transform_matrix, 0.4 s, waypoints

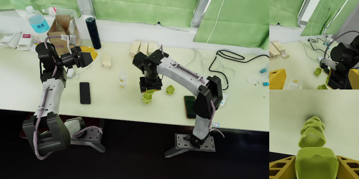R 226 -42 142, -3 -2 -100, 21 -98 2, 46. L 297 233 334, 49 -87 0, -74 -42 52, 79. Camera -161 25 852, 48 1 -88, 7 -100 2
right matrix: 0.978 0.209 -0.026 0.226 0.208 -0.978 -0.021 -0.042 -0.030 0.016 -0.999 0.142; gripper: 0.046
left matrix: 0.452 -0.742 0.495 0.297 0.255 -0.424 -0.869 0.233 0.854 0.520 -0.002 0.334; gripper: 0.079

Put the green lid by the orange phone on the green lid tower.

right matrix: 0.965 0.263 -0.020 0.224 0.263 -0.965 -0.017 -0.033 -0.024 0.011 -1.000 0.138; gripper: 0.035
left matrix: 0.451 -0.743 0.494 0.297 0.254 -0.423 -0.870 0.233 0.855 0.518 -0.002 0.334; gripper: 0.078
